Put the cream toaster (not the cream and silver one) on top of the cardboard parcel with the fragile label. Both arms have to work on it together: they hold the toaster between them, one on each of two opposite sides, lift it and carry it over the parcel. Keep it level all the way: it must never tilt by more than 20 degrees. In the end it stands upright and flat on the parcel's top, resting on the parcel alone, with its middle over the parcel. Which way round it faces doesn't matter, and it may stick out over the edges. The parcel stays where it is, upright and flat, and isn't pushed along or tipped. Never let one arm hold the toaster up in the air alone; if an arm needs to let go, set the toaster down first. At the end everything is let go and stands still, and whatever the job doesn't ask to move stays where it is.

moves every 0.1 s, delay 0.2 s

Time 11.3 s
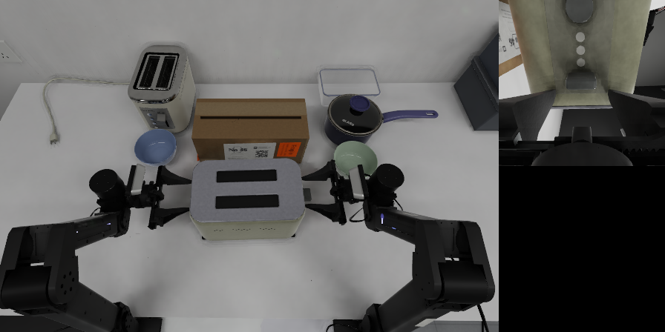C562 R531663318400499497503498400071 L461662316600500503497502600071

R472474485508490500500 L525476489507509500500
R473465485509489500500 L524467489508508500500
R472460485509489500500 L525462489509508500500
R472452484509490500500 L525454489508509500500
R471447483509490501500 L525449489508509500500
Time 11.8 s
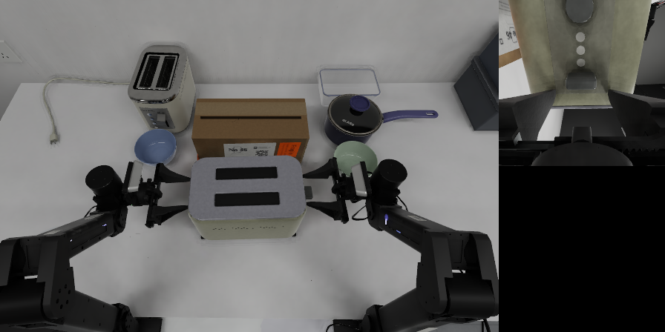C562 R531656318400499496504497400071 L461655316600500503497503600071

R471442483508490501500 L525444488508509500500
R471441483508489501500 L526442487508509500500
R471440483508489500500 L526442487507509500500
R470439482508490500500 L526441488508509500500
R469440487509489500500 L528441493508509500500
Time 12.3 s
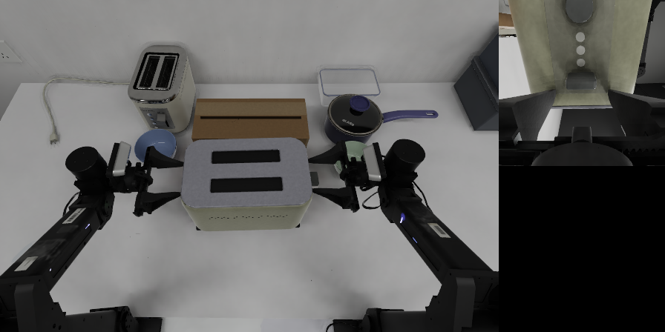C562 R531636319400499497503498400071 L461636317600500503497503600071

R468441492509489500500 L530442498508509500500
R467453502509489501500 L533455507508510500500
R465465508508489501500 L537467515507511500500
R465476501508489501500 L536477508507511500500
R463479501509488501500 L539480506508511500500
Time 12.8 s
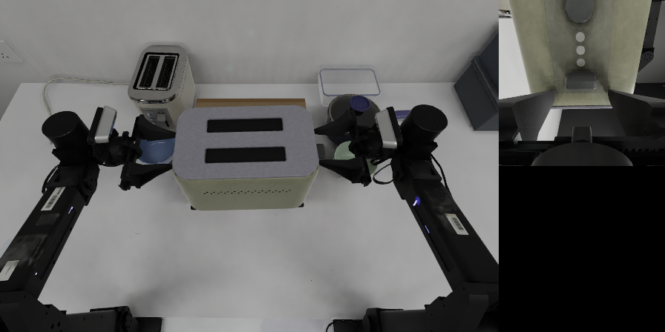C562 R531619329400499497503498400071 L461619327600500502498502600071

R460477505510488500500 L542479510510511500500
R460478500511488500500 L543480506511511500500
R458479500511488500500 L545481506510512500500
R456477505511488501500 L547479510511512500500
R455477499512487501500 L548479504512512500500
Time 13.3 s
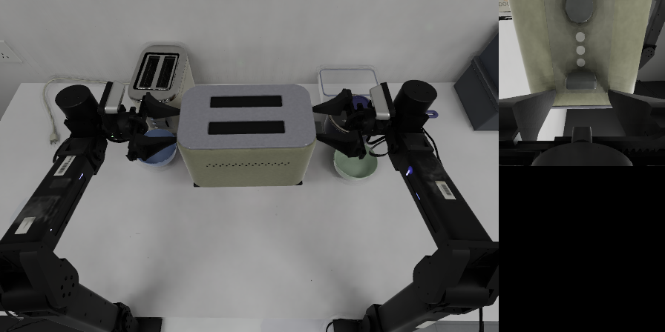C562 R531620342400499498502495400071 L461619341600500501499505600071

R453479499511487501500 L550480503510512499500
R452478503510488501500 L552479508510512499500
R451478494511487501500 L552480498511512499500
R450479492510487500500 L554481496510512499500
R448478496510487500500 L555480500510512499500
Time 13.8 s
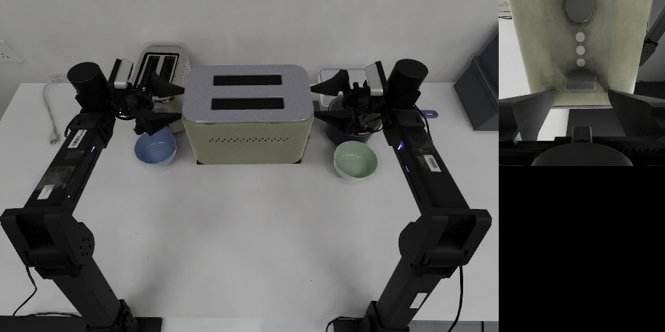C562 R531620357400499498502497400071 L461620356600500501499503600071

R447479497512487501500 L557482500512512499500
R446482493511487501500 L558484496511513500500
R445485487510487501500 L559486490510513500500
R444485482511487501500 L559487485510513499500
R444484477511487501500 L559486480511512499500
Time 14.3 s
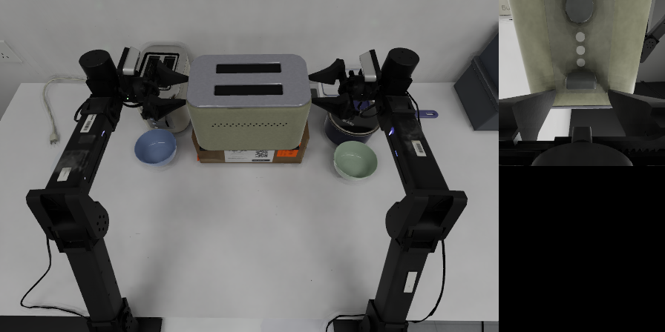C562 R532623368400499499501496400071 L462623368600500500500504600071

R444483473510487500500 L571478473512514499500
R453485473509488501500 L572482475511513500500
R452482473509488501500 L570483474510513500500
R450482473509487500500 L567482473510512500500
R450482473509487500500 L567482473510512500500
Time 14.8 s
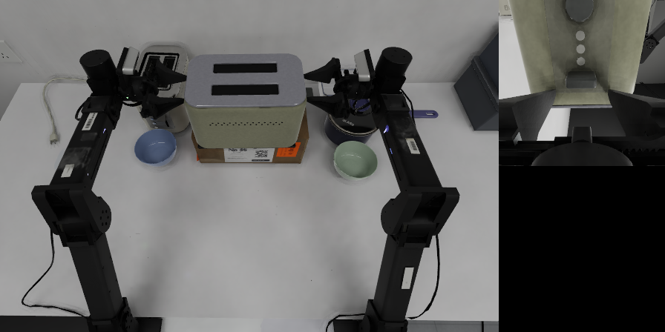C562 R530624369400499499501499400071 L460624369600500500500503600071

R450482473509487500500 L566482474510512500500
R450482472509487501500 L566481473510512499500
R450482472509488501500 L566481473510512499500
R450482472509488501500 L565481473509512499500
R450482473508487501500 L565480474509512500500
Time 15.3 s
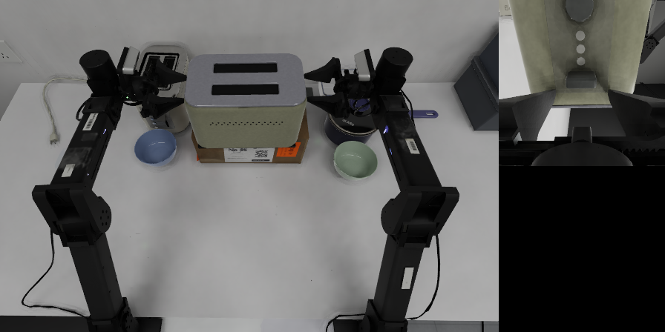C562 R530624369400499499501499400071 L460624369600500500500503600071

R450482473508487501500 L564480474509512500500
R450482473508487500500 L564480474509512500500
R450482473509487500500 L564480474510512500500
R500500500500500500500 L500500500500500500500
hold
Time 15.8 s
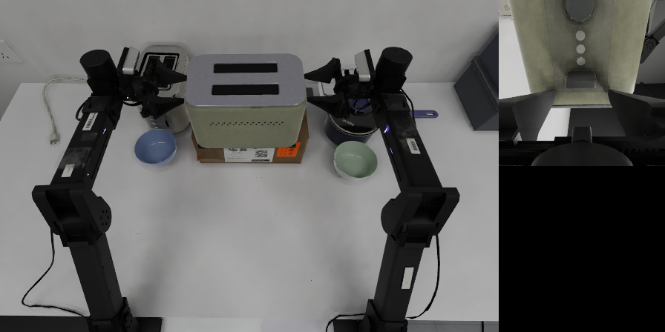C562 R530624369400499499501499400071 L460624369600500500500503600071

R493492495 L507497497
R493492495 L507497497
R493493495 L507497497
R493493495502498500500 L507497497
R493494495502498500500 L507497497
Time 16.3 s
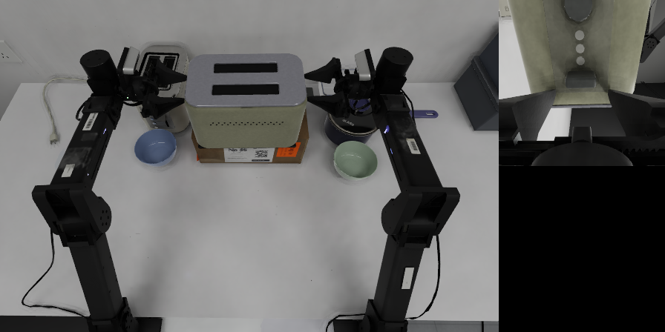C562 R530624369400499499501497400071 L460624369600500501499503600071

R493494495502498500500 L507497497
R501493495502497500500 L499497499501500500500
R509494496501496500500 L492497501500499501500
R521491501501499500517 L479494506500497501517
R531494506500502500517 L470492510500495500517
R533499511498506500509 L467494512499493500509
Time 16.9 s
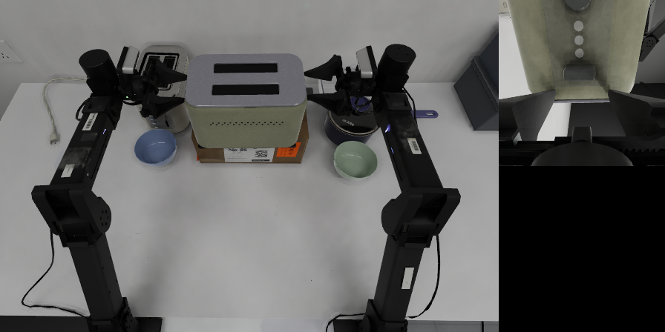C562 R531620368400499496504500400079 L459622369600501501499502600078

R528501511497505500500 L472499511498494500500
R522501509497504500500 L479501509498496500500
R518502508498503500500 L482501508498496500500
R516503507498503500500 L483501507498496500500
R515504506497503501500 L484501507498497500500
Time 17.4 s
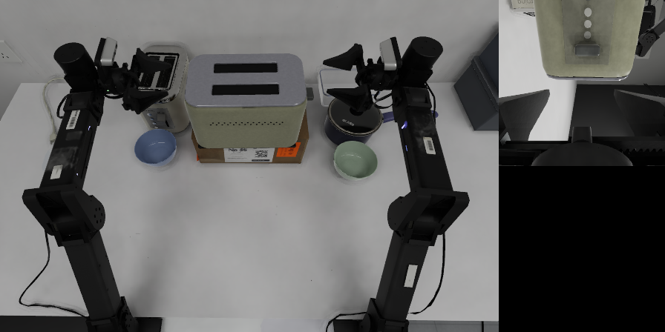C562 R542616372400500503497501400087 L449618372600501508492501600087

R514504506497503501500 L487502506
R513504506498502500500 L488502506499498499500
R513505506 L487503506499497499500
R513504506499502500500 L486504506498497499500
R511504504 L488504505
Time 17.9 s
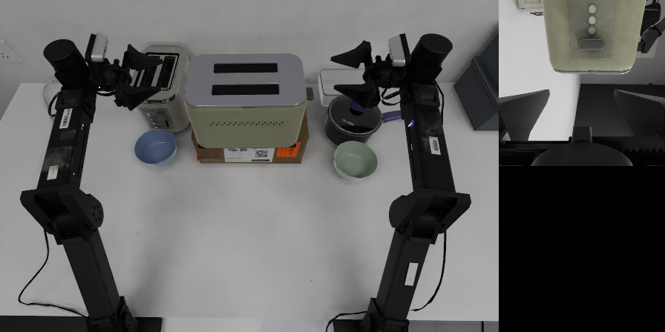C562 R545615373400499506494499400087 L445617374599501511489501599087

R508505504 L492505504
R506506504 L494505504
R506507503 L494505504
R506507503 L495505503
R506506503 L495505503
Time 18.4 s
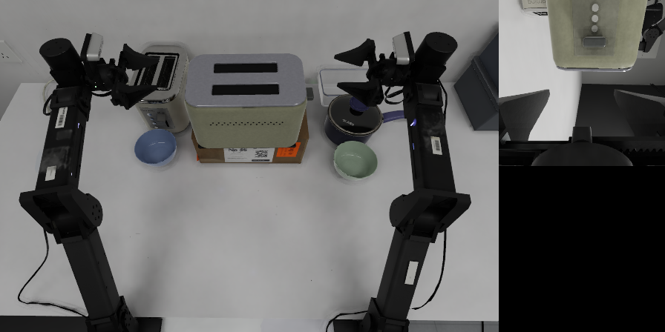C562 R547615374400499507493499400087 L443617374599500512488502599087

R505504502 L495504503
R503503501 L497503502
L498502501
hold
hold
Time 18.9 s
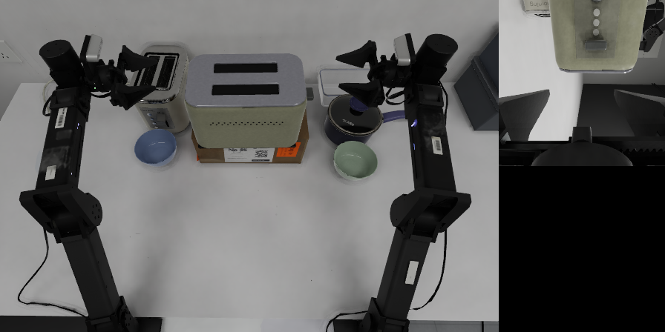C562 R548616374400499508492498400087 L442618375599500513487503599087

hold
hold
hold
hold
hold
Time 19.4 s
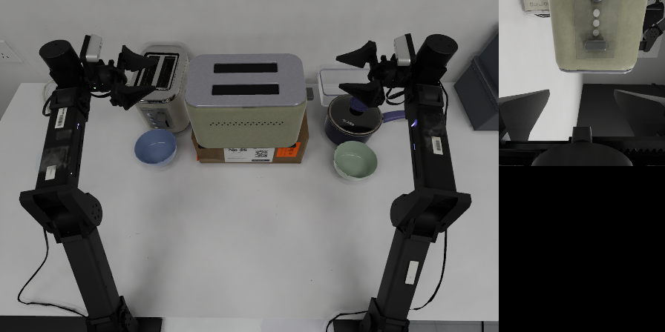C562 R548616374400499508492498400087 L442618375599500513487503599087

hold
hold
hold
hold
hold
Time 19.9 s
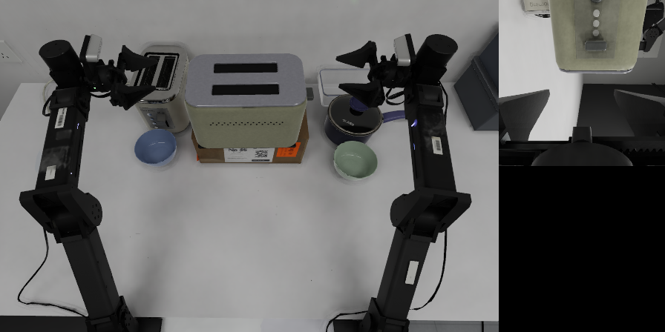C562 R548616374400499508492498400087 L442618375599500513487503599087

done
